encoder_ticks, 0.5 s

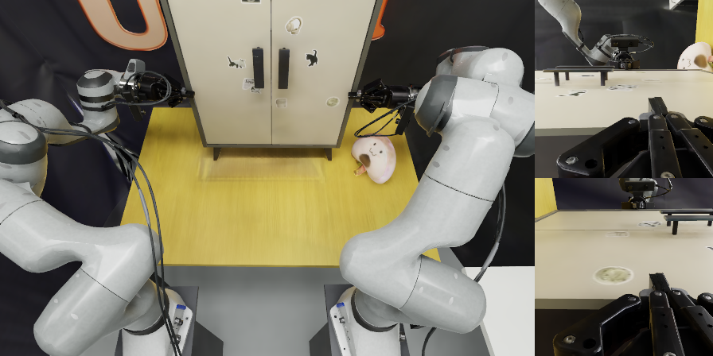R joints -27 43 0 -95 73 78 -48, 620 -300 407, 12 99 -4, 2 3 100, 0. L joints -123 -73 119 -80 -23 93 25, 634 222 412, -17 -98 -3, 0 3 -100, 0. Camera -153 -26 1139, 53 0 -85, -1 -100 -1
1738,2534,2047,972,2880,2935,1503,0,653,1212,3407,1134,1787,3110,2335,0

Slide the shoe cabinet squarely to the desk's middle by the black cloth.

1740,2552,2051,1004,2905,2952,1518,0,654,1213,3404,1127,1780,3124,2337,0
